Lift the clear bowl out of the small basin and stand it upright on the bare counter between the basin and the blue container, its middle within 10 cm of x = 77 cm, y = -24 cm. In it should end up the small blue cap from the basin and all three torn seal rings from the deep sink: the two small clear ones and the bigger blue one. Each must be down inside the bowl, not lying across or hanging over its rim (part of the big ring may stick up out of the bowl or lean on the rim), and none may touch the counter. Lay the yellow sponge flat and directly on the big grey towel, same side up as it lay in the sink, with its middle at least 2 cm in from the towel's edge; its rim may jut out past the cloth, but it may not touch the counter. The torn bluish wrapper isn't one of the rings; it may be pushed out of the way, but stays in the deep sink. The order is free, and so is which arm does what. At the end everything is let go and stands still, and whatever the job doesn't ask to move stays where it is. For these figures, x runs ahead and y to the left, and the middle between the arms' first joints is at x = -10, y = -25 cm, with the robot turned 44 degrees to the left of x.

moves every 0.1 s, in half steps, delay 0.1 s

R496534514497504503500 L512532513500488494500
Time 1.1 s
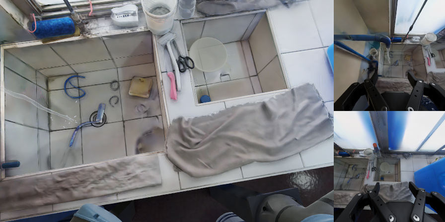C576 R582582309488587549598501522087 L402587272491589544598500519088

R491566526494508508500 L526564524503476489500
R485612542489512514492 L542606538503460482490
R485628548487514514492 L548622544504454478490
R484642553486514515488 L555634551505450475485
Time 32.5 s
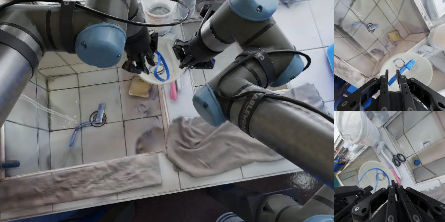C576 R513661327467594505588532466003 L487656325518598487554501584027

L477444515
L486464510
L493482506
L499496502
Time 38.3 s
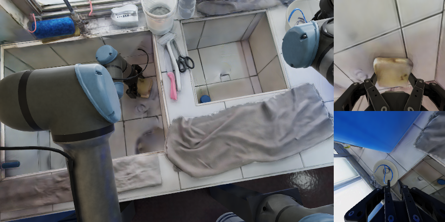C576 R611648358525592530442539429026 L472763345530595495517500599087

L500502500500502500460
L500502500500500500460
L500484500500500500460
L500466500
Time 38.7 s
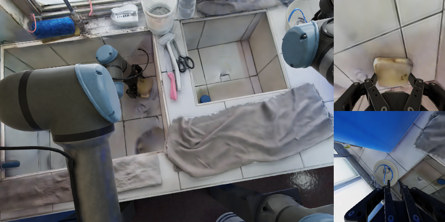C576 R611648358525592530442539429026 L472763345530595494517500598087

L500450500
L499446504
L499464504
L499482504
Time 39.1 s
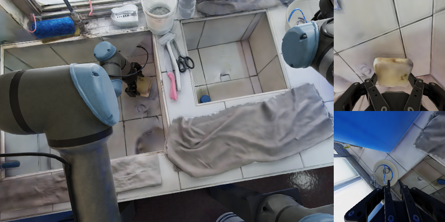C576 R611648358525592530442539429026 L472755345530595494517501598087

L499494504
L499494504
L499496502
hold
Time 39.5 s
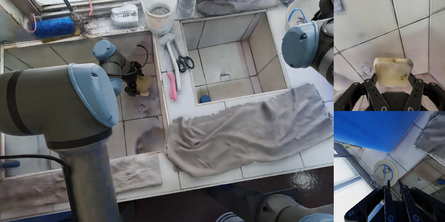C576 R611648358525592530442539429026 L472754345530595494517501598087

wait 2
L503470482500498500490
L504440463500494500490
L506400442500490500490
L507386431500490500490
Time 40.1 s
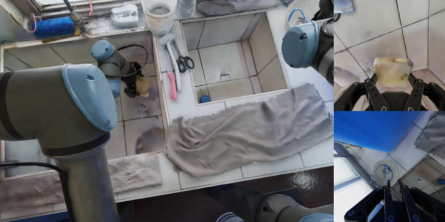C576 R611648358525592530442539429026 L473745340530595495515501599087

L509374424500488500490
L509374424500488500490
L509374424498488501490
L507374425498488501490
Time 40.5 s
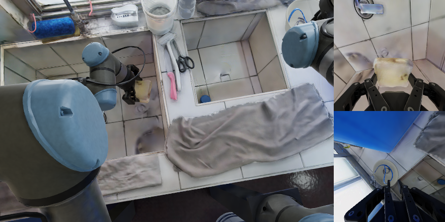C576 R611648358525592530442539429026 L474722325530595497508501600087

L507376425498488501490
L506376423500488500490
L515376423498484501490
L523378422496480501490
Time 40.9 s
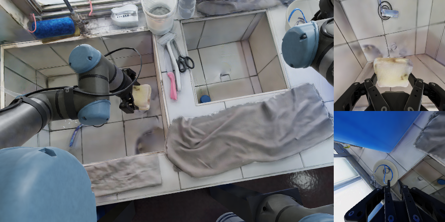C576 R611648358525592530442539429026 L476699311530595499500502600087

L549390425492462502490
L569400423490450501490
R476508469492488507500 L597422425492446500490
R451514439482476516500 L608436426494452500490
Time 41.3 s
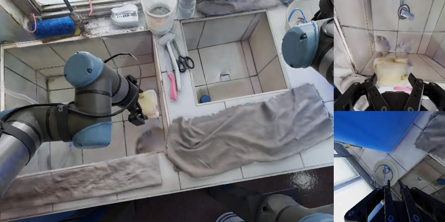C576 R611648357524592529442538428026 L487680297529596502472507596087

R420522400470460526494 L623462430500470500490
R408526385467454531494 L626476431502484501490
R400528375469448536491 L630490432507496502490
R400528375472448540500 L630492432507496502490
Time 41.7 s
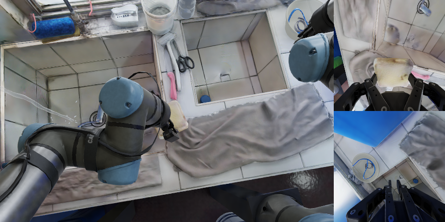C576 R595653337500599514461513409020 L510674285529596507459505591087

R400526375477448542493 L630494432508496500490
R402528375479448542500 L628494433508496500490
R400526375484450544493 L599518448506498500490
R400528375487450548500 L570542463
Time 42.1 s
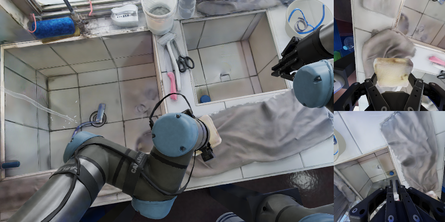C576 R576659314472596495492493401013 L533673273529595513457501590087

R400526373490452551493 L530560483
R400526375493452552500 L512558490
R400524375498456555493 L498546499
R401526377500458556500 L498536501
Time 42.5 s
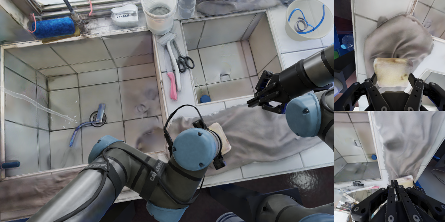C576 R558664291446581478526490404006 L537682271529595513457500590087

R411534395502468548495 L498520501
R418540414501474537500 L498512501
R438548445501488518500 L498504499
R450550465500494508500 L498504499
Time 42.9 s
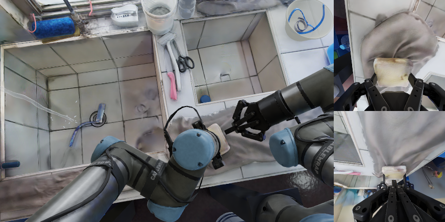C576 R543671274432566467543500410001 L538684271529595513457500590087

R473544485
R485534492
R496516499
R498506499
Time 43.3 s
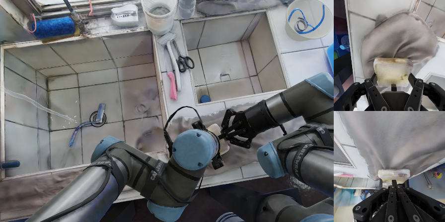C576 R539678272432566467543500410001 L537685271528595513457500590087

hold
hold
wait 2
L500500500500500500514
hold
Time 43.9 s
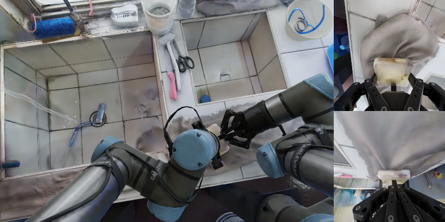C576 R539678272432566467543500410001 L537685271528595513457500590087

L500480500
L498462501
L472444496
L445440491
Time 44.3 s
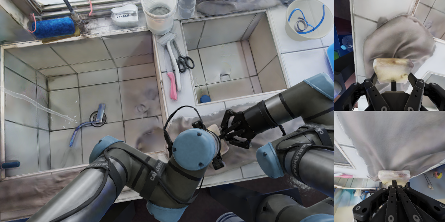C576 R539678272432566467543500410001 L536680270528595513457500590088

R515476510 L408442484
R530454518 L392448480
R536446564510486493540 L383454478
R532462601518474484540 L387454479
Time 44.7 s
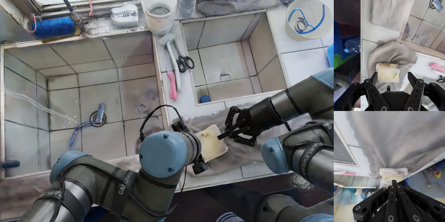C576 R543672275433567467545500411001 L517670267528595513457500590088

R518488639524464482540 L409462483
R510510645521464486540 L430470487
R501532650517464489529 L467486493
R500540648516464489516 L487492498
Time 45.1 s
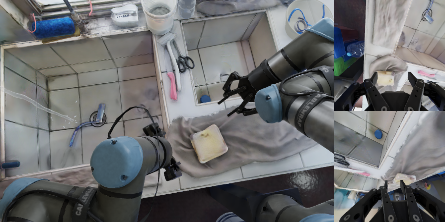C576 R545671302449578463565507424054 L503665265528595513457500590088

R501572629511466488500
R504596613509468487500
R508628575507472488500
R511642551505476488500
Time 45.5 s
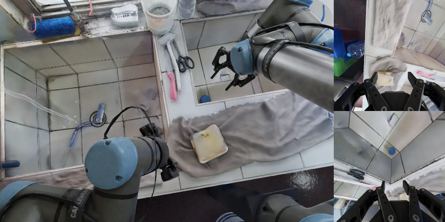C576 R545687323463583460579506439057 L503665264528595513457500590088

R512652526503480489500
R511650524501484489500
R509624516502486491500
R508598514500488494500
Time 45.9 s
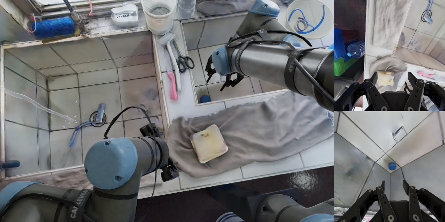C576 R547714328473586457586501448057 L503665264528595513457500590088

R504552507501494496500
R503522503
hold
hold
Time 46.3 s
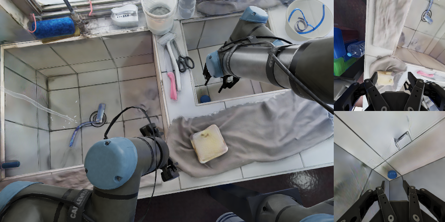C576 R548720329476587457587500451057 L503665264528595513457500590088

hold
R494522487502500506500
R487542477506500513500
R480560468509500516500
R480560468509498516500
